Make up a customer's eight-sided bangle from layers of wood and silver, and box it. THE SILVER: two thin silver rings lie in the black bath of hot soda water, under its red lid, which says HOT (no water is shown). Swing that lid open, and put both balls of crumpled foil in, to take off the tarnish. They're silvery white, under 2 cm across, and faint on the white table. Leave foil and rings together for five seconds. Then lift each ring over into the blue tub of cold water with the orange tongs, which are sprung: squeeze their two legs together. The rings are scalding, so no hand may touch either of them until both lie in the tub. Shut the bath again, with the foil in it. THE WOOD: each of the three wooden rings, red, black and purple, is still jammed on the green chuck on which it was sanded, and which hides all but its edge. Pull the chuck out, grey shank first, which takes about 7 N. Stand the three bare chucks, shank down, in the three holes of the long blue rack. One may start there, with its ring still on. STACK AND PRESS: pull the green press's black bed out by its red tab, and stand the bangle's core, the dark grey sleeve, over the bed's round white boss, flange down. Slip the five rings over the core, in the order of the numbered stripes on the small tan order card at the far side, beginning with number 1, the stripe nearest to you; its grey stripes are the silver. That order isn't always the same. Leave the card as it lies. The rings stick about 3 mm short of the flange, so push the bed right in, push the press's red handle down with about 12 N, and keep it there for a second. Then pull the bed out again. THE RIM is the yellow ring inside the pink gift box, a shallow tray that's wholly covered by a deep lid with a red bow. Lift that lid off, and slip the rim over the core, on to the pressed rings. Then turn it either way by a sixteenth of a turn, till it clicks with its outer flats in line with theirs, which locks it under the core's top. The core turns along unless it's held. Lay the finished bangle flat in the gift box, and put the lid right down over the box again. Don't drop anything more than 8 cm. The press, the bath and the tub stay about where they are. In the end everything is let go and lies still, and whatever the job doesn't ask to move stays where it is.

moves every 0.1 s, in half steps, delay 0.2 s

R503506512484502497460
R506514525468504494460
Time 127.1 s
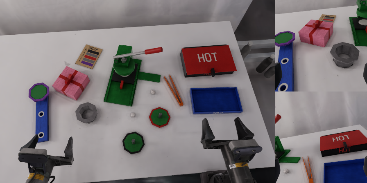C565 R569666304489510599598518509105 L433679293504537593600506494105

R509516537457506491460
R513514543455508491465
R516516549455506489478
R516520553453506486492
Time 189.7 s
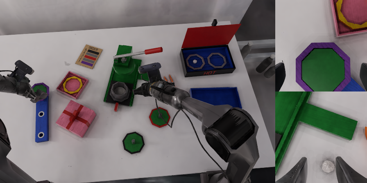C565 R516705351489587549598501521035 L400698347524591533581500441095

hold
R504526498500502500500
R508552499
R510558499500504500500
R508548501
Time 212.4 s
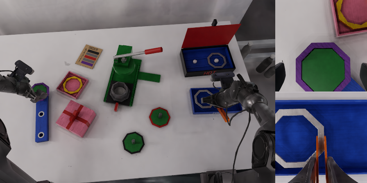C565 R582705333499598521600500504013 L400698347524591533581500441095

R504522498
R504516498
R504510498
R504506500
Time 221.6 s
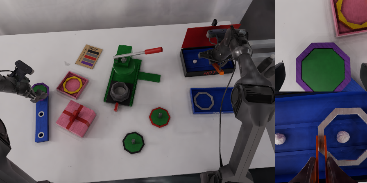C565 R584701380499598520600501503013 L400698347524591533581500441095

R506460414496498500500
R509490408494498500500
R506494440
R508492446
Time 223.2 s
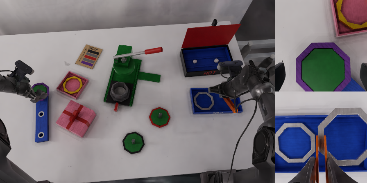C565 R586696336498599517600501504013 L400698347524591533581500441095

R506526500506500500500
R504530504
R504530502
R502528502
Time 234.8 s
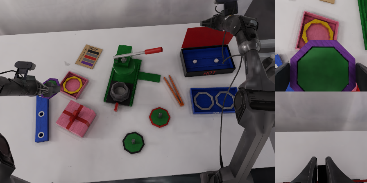C565 R579667407493567574600500509010 L420685341539583541592470474081

R499500486496500500500 L561458483496480472490
R500502472494500500500 L568454481494478467490
R500502472494500500500 L557460482494484473490
R501504462490500499500 L564458481492484471490
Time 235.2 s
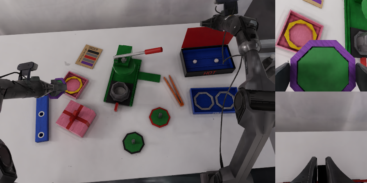C565 R579667407493567574600500509010 L428680339545578543589456487081

R501506454486498499500 L570454479492482467490
R501506458488498497500 L559460482494484471490
R502510450486498497500 L564456481492484469490
R503514438484498497500 L570454477490484467490
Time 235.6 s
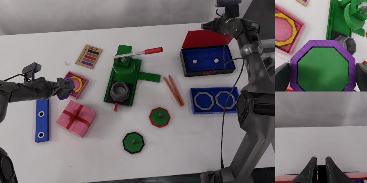C565 R580667403494568573600501508010 L438675336552573545582443498081

R502512446484498499500 L560460480490488471490
R502520440482498499500 L564458479488490469490
R503528428480498499500 L570454477487490465490
R503526434480498499500 L560458478490492471490
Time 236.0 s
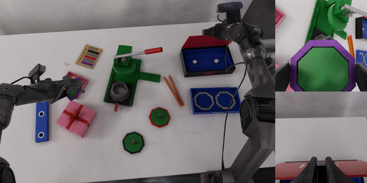C565 R580668396494572570600500508010 L447670334559567546572431509081

R503538432480498497500 L564456477488492469490
R504548426478498496500 L568454475484492467490
R503546434478498498500 L560460478486494471490
R503556436478498498500 L562458477484496469490
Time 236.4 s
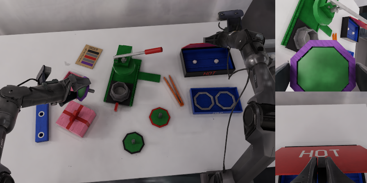C565 R581672387495576565600501508010 L457665331566560545559422518081

R505568432476498498500 L568454475483496465490
R504564440478498498500 L558458476484498471490
R504576442476498498500 L562454475480498468490
R504588444474498498500 L570452471479500464490
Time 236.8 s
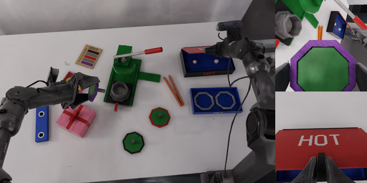C565 R581677379495580560600500507010 L467661329573553542545415529081

R504576452476498498500 L556458476484502473490
R503582458474498498500 L558456474480502470490
R503590460474498498500 L566452473476504468490
R503580466476498498500 L552458478482504475490
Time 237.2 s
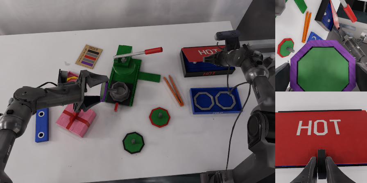C565 R582684373495583555600501507010 L476656326580546538531413539081

R502584470476496498500 L552456478482504475490
R502580474478496498500 L550458482482504477490
R502580478480498499500 L550458482482506477490
R501566482482498499500 L535466487487504481490
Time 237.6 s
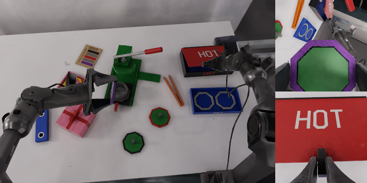C565 R582690370496586551600501507010 L484652323586539532520416550081

R501556488486498499500 L531470488489504485490
R503548492488498497500 L529474488489506487490
R503548492488498497500 L529474488487506487490
R503548492488498499500 L525476490489504487490
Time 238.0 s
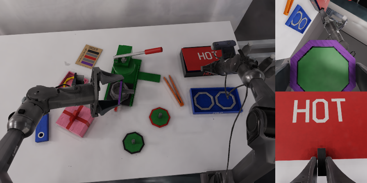C565 R582695368496588547600501508010 L490649321590534529513418556081

R502544494490498499500 L523476490491504487490
R502542494490498499500 L523476492493504489490
R502540496492498497500 L521478492493506489490
R502540496492498497500 L521478492493506489490
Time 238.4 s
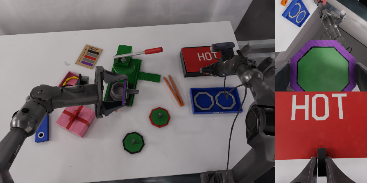C565 R582698367496589545600501508010 L493647320591531526509422561081

R502536496492498497500 L515480493495504492490
R502532496492498499500 L511482493498504494490
R502528498494498500500 L508484495
R502528498494498498500 L506484494
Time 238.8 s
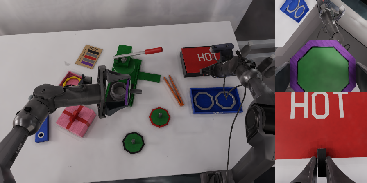C565 R582699367496590544600501508010 L495646320592529524507424564081

R502528498494498498500 L506484494
R502528498494498498500 L506484494
R502526498494498500500 L506488494
R502526498494498500500 L504492496
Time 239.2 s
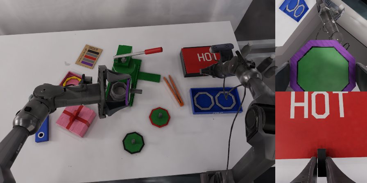C565 R582700367496590544600501508010 L496646319593529524507424564081

R502524498494498498500 L500496498
R502524498494498498500
R502520498
R502518498
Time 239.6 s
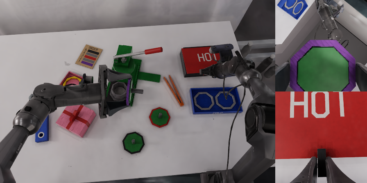C565 R582701367496590543600501508010 L496644319593528523507423564081

R502516498
R502516500
R502516500
R502512500
R502510500
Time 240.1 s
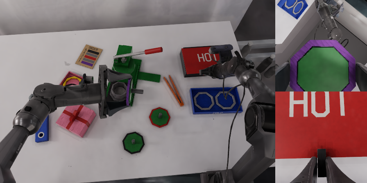C565 R582702366496591542600501508010 L496644319593528522507423564081

R502508500
R502506500
R502506500
R502504500
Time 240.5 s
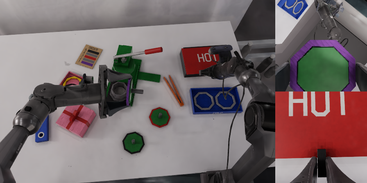C565 R582702366496591542600501508010 L496644319593528522507423564081

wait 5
R500500500500500500524
R500500500500500500524
R500498502500500500515
R500488502
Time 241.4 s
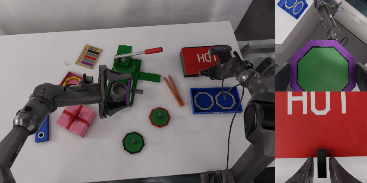C565 R582704366496591540600501508025 L496644319593528522507423564081

R500488502
R500488502
R500490502
R500490502
R500492502
R497466492502502502500
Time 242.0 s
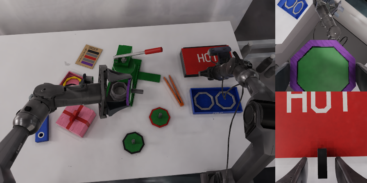C565 R582705366496592540600501508033 L496644319593528522507423564081

R494440479502504506500
R492422471499504508500
R494442475500504506500
R480452470499514518500
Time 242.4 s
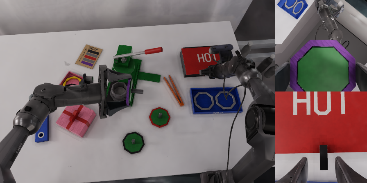C565 R582698364495591541600501508033 L496644319593528522507423564081

R465454463498522530500
R468468466498520528500
R461474461495522534500
R453476458495526538500
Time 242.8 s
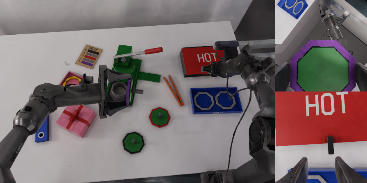C565 R578687360490590543600509503033 L496644319593528522507423564081

R445470452493530544500
R441466451494530548500
R439466451492528550500
R437466453492526550500
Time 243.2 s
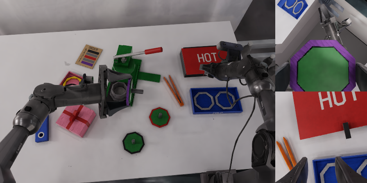C565 R571681354480587544595528489033 L496644319593528522507423564081

R437464453492524550500
R437464453490524549500
R437464451490522551500
R435462451488520551500
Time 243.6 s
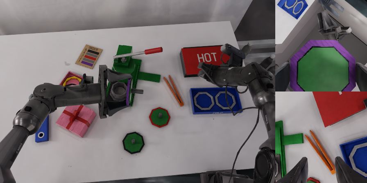C565 R562674347465581547583550476033 L496644319593528522507423564081

R435462451488518551500
R435462453488518551500
R435462453486516553500
R433460453486514553500
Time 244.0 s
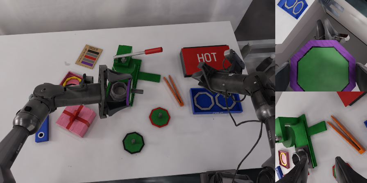C565 R553667340450572549564568465033 L496644319593528522507423564081

R433458451484510553500
R433458451484508555500
R433458451482504555500
R435456451482502555500
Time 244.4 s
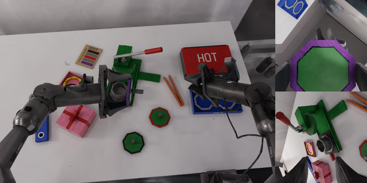C565 R543659333437559550540580456033 L496644319593528522507423564081

R435456451480500553500
R435456451478498553500
R435456453476496552500 L526500498
R439460455476494548500 L546498495
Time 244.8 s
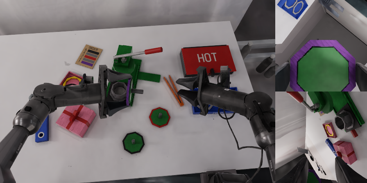C565 R533652325423544547516584449033 L496644319593528522507424564081

R456472469481494537500 L542498497
R457482481486494525500 L534500505
R459488489491496517500 L528502506
R458492493491498513500 L526504506
